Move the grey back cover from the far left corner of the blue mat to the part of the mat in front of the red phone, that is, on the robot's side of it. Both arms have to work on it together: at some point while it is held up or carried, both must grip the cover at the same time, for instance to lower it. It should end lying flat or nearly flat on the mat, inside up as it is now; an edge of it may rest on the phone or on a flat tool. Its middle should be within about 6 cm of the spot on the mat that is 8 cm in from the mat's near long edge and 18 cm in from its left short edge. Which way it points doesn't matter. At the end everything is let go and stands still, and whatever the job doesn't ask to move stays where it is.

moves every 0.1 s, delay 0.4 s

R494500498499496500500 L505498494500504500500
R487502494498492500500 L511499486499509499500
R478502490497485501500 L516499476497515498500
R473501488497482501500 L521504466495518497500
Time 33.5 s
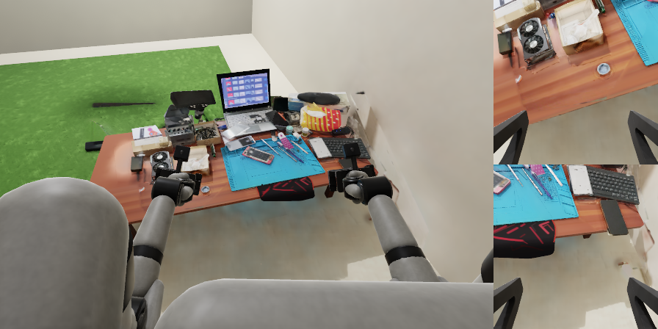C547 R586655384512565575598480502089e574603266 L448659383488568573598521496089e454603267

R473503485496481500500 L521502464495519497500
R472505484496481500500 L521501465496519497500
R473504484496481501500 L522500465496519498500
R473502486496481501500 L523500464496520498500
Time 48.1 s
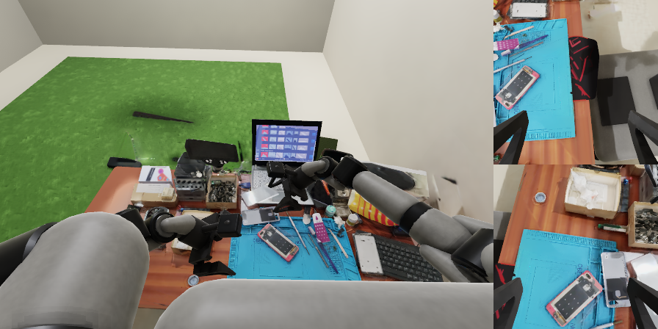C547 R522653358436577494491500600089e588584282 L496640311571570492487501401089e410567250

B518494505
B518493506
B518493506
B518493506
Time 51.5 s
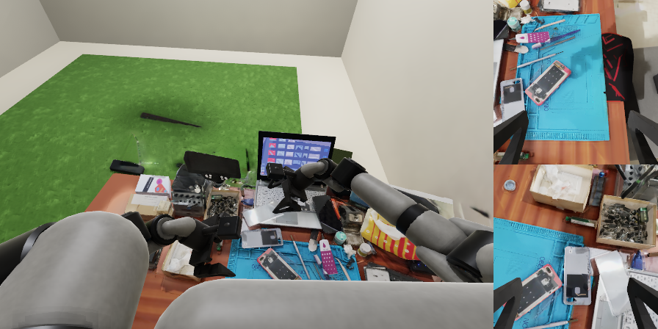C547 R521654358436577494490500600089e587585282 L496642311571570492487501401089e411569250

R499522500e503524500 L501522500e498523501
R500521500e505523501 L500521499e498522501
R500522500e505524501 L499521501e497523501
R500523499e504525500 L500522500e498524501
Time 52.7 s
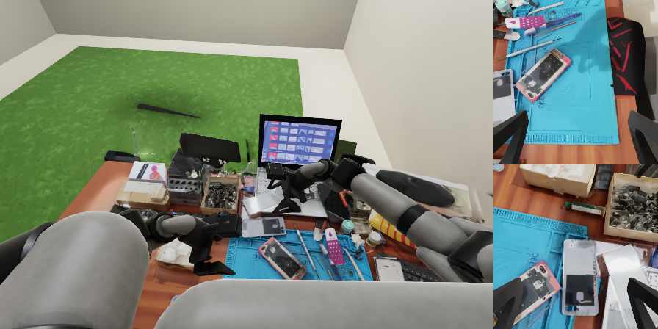C547 R522654358436577494491500600089e587586282 L496641311571570492487502401089e411569250

R500522500e505525501 L500522500e497524501
R500523499e504525500 L500522499e498524501
R501521501e503523500 L500522499e499523500
R502520502e504522501 L500521500e498522501
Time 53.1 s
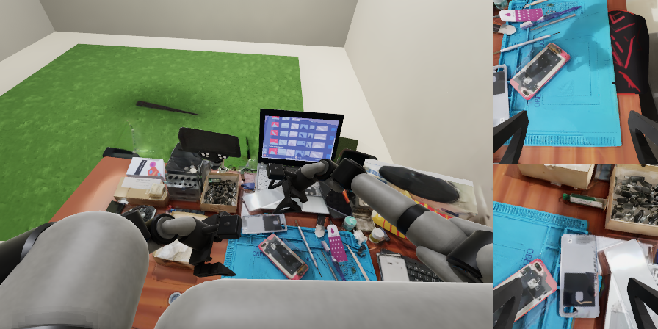C547 R521655358436577494490500600089e587585282 L496642311571570492487501401089e411568250

R500522501e504524501 L500523499e498523501
R499523500e502524500 L501522499e499523501
R500521501e504523501 L500521500e498522501
R500521501e504524501 L500522500e498524501
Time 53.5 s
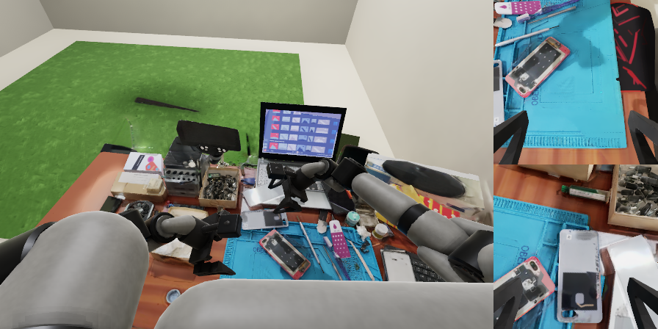C547 R522654358436577493490500600089e588585282 L496641311571570492487502401089e411568250

R499522500e503524500 L501522499e498524500
R500521500e505523501 L500521500e498522501
R500516500e505519501 L500516499e497517501
R499511499e504513500 L501510499e498511501
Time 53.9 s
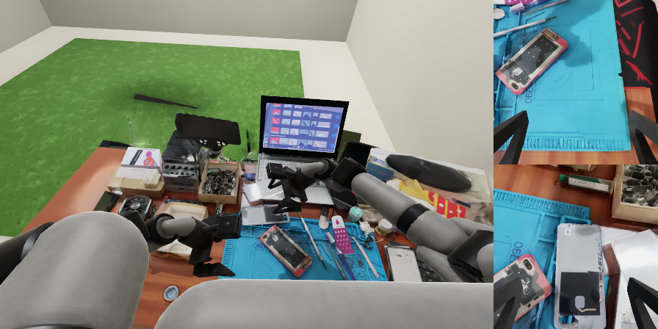C547 R521654358436577494490500600089e587585282 L496642311571570492487501401089e411568250

R500505501e504507500 L501504500e498507501
R501503501e504506501 L500503500e498505500
R501503501e505506501 L501503500e498505501
R501504501e505506501 L501503500e498506501
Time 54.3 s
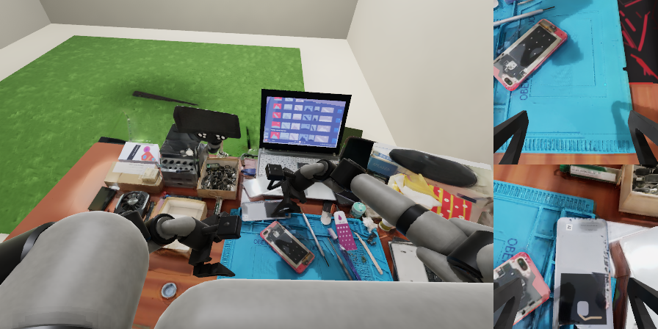C547 R521655358436577493490501599089e587585282 L496642311571570492487501401089e411568250

R501504501e505507502 L500504500e497506501
R501504501e506507501 L499505500e497506501
R500506500e503508500 L500506499e498506501
R501504502e502505501 L500505500e499505500
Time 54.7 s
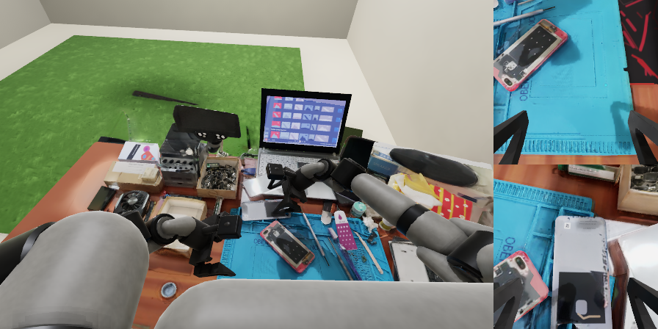C547 R521655358436577493490500600089e587586282 L496642311571570492487501401089e411569250

R500503502e502504501 L500503500e499504500
R501504501e503505500 L500504499e499504500
R501504502e503505500 L500504500e499505500
R500503502e503505501 L499505500e498505501
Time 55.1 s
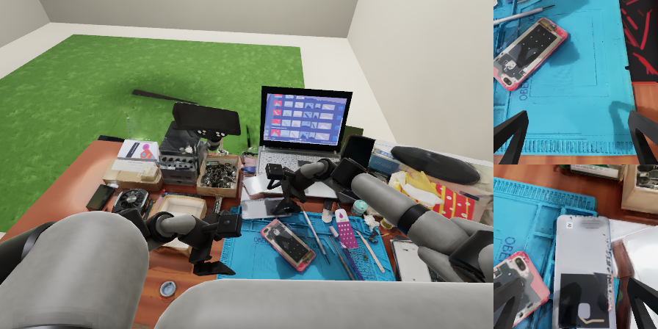C547 R521654357436576493490501599089e588585282 L496640311571570492487502401089e411568250

R500504501e504506501 L499505500e498505501
R500504501e505506501 L499506500e498506501
R500503501e505506501 L500504500e497505501
R500503500e506506501 L500502499e497504501
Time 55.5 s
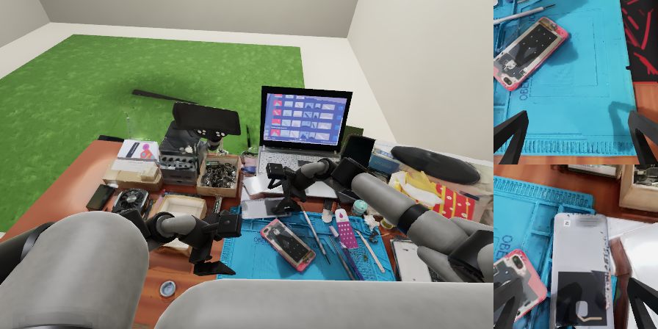C547 R521654358436577493490501600089e587585282 L496641311571570492487502401089e411568250

R500502500e506505501 Le496503501
R500502500e506505501 Le496503501
R500502500e506505501 Le496503501
R500502500e506505501
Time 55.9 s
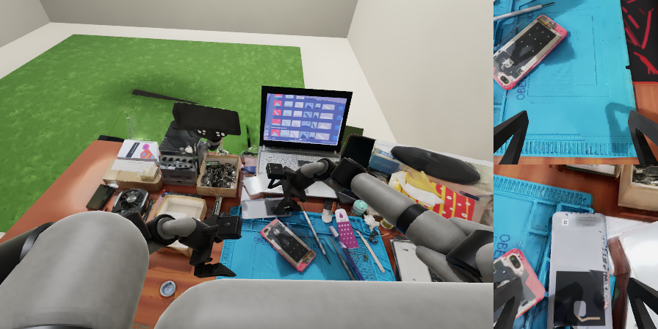C547 R521655359436577494490500600089e587585282 L496642311571570492488501401089e411569250

Re506505501
Re507505501
Re507505501
R498503500
R496505500
R496504500
R495504500
R494505501500500499500
R495504500
R495504501
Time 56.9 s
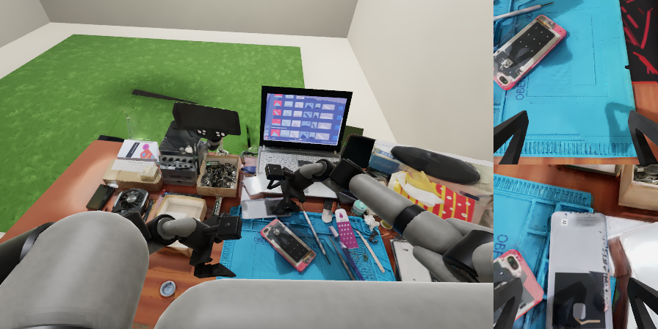C547 R521656359436577493490500600089e586586282 L496642311571570491487501401089e411569250

R495505501499500500500
R496504501
R496503502
R496505502
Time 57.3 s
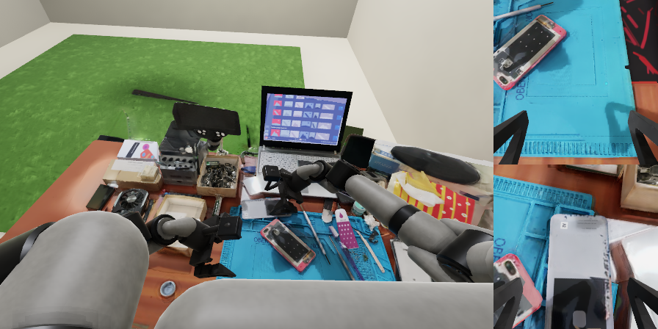C547 R519657359437577493490501600089e584587283 L496642311571570491487501401089e411569250

R497505501
R496504502500501500500
R497505502
R498504503
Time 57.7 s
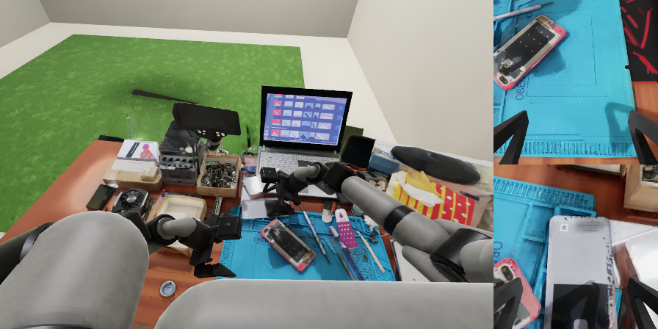C547 R518660358437577492490503599089e582587284 L496642311571570491487501401089e411569250

R499504503500500499500
R499506503
R498504502
R499501503
